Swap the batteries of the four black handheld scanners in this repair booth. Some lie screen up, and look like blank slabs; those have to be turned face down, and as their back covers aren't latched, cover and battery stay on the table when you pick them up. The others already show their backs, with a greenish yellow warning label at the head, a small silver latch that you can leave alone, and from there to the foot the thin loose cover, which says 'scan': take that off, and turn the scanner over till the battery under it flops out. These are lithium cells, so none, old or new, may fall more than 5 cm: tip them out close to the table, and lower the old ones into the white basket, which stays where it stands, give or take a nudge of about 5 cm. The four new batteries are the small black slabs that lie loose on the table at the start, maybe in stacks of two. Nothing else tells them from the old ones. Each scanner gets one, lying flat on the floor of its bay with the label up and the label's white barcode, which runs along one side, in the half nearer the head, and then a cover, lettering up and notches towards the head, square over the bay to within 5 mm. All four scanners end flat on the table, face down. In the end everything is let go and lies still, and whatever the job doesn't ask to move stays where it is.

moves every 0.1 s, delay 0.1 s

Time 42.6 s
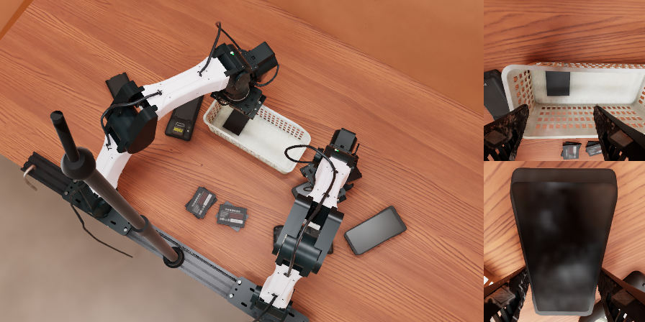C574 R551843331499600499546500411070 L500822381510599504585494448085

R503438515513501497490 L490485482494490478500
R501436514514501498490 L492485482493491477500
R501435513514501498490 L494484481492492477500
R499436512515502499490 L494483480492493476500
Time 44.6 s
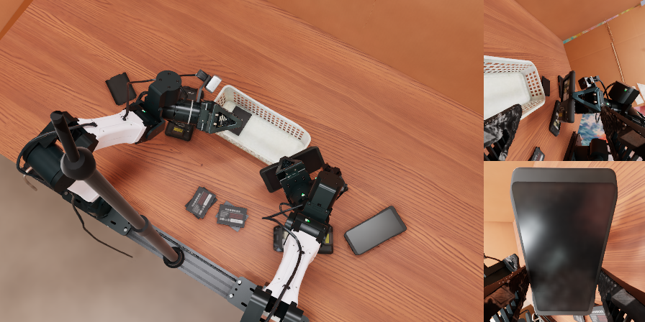C574 R528817338474560576538579451070 L499802363597518485509411455093

R472491501520486510490 L488495471498521488500
R472491501519485509490 L490492474500522489500
R472494499517483509490 L491491477502522491500
R471492499516481508490 L495494481500518496500
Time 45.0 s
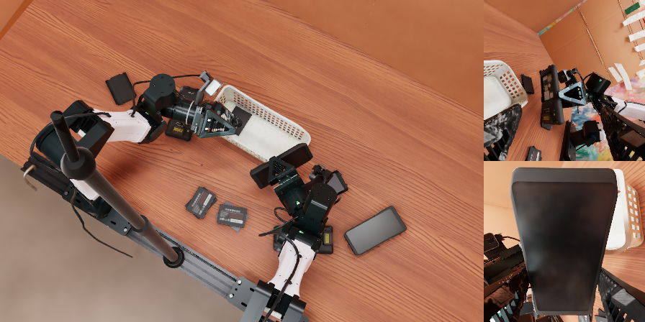C574 R521816340462539584537590476070 L498798357594502466484415450093

R470489499517480507490 L499494485499513498500
R470483499516479506490 L501494488500509499500
R470480498515478505490 L503496490499507500500
R473476501516477503490 L504497489500507500500
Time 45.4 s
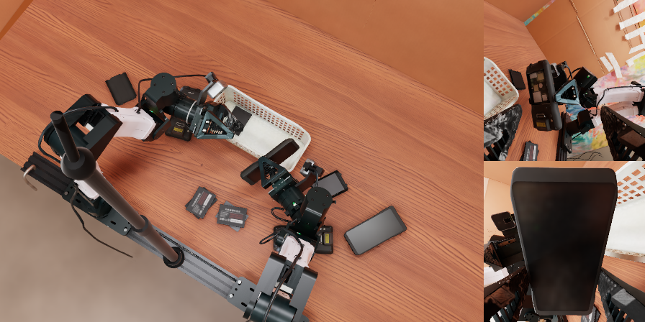C574 R514813341446520582536593501070 L498797355590500456477415452093

R475474503516477501490 L505498490500506500500
R478476503514479500490 L502503489498505501500
R481474504515481499490 L500506487497504502500
R484477503512484499490 L498505489498504502500
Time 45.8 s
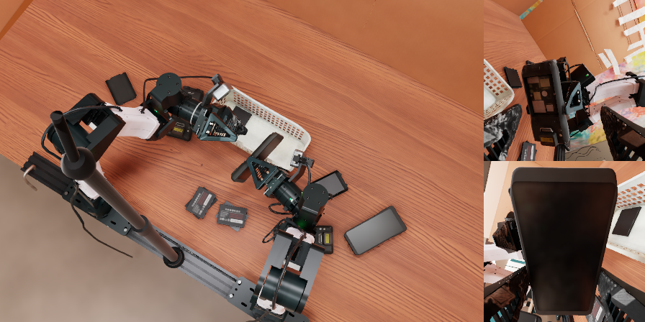C574 R507809342430508571532592522070 L500797353588500452475415454093

R487482502509486499490 L497503491498503501500
R489482502509488498490 L497502493
R491482503509489498490 L497502493
R492483504509490498490 L496502493
